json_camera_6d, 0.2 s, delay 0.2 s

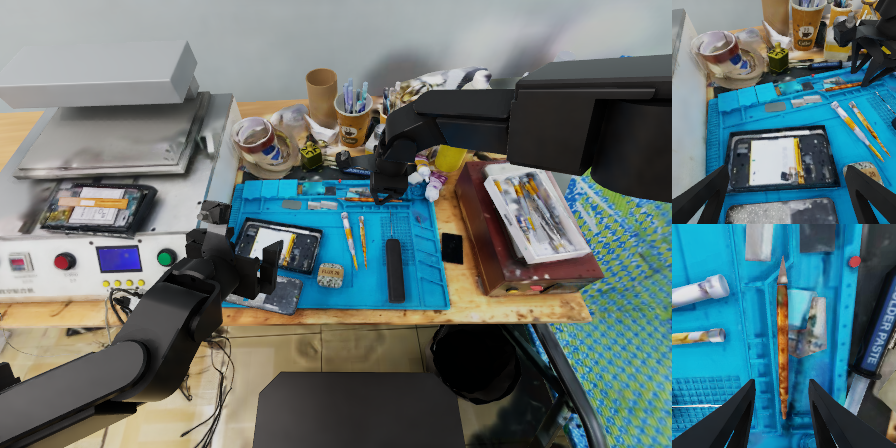R 95 -67 649, -10 50 86, 6 -86 51, 42. L -131 26 476, 26 -44 86, 96 23 -18, 85. Base. Camera 561, -4 -51 -86
{"right": {"position": [0.095, -0.067, 0.649], "rotation": [-0.993, -0.108, -0.057, 0.065, -0.858, 0.509], "gripper": 0.042}, "left": {"position": [-0.131, 0.026, 0.476], "rotation": [0.122, -0.869, -0.479, 0.957, 0.231, -0.176], "gripper": 0.085}, "base": [0.000, 0.000, 0.000]}

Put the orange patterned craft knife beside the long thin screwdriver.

{"right": {"position": [0.093, -0.069, 0.649], "rotation": [-0.992, -0.110, -0.060, 0.065, -0.860, 0.506], "gripper": 0.042}, "left": {"position": [-0.131, 0.026, 0.476], "rotation": [0.122, -0.869, -0.479, 0.957, 0.231, -0.175], "gripper": 0.086}, "base": [0.000, 0.000, -0.001]}
